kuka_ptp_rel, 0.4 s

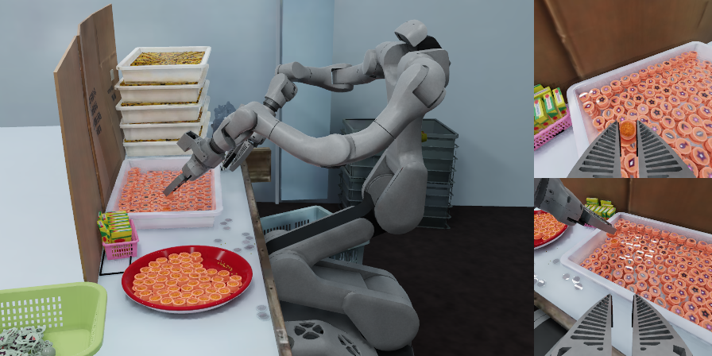R joints -75 -69 -9 -129 92 -60 -24, 535 -194 136, 59 32 -74, 48 -88 0, 33. L joints 42 6 31 -80 -32 68 6, 734 -38 112, 63 -35 -70, -49 -87 0, 26. Camera 616 1848 833, -10 -93 -34, -99 10 0

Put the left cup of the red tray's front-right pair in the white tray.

R: GRIP(33.2)
L: PTP_REL {A1 -0.63, A2 -6.35, A3 1.96, A4 12.13, A5 2.62, A6 -9.08, A7 2.32}
L: GRIP(21.8)
